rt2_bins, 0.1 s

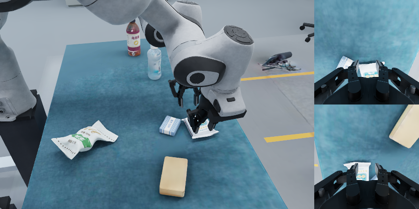R 617 -91 88, -6 19 -98, -100 -9 4, 42. L 620 65 66, 2 -20 -98, 100 -4 3, 43. Camera 358 -638 642, 16 77 -62, 98 -21 0

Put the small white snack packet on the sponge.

0 129 128 122 128 127 129 251 128 128 123 128 128 128 248
